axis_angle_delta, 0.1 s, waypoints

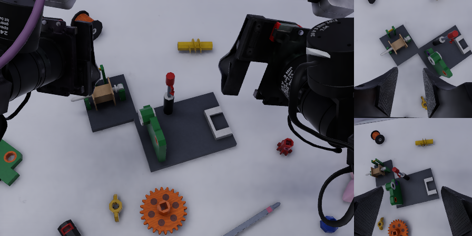R 306 -125 300, 88 21 -43, 10 -96 -26, 89. L 337 132 237, 73 -30 -61, -26 -95 17, 38. Camera 3 12 706, 47 -5 -88, -1 -100 5

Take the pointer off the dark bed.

left position: 3.5 -3.4 -0.4; rotation: -0.47 -0.56 -0.69 12.1; gripper: 3.8
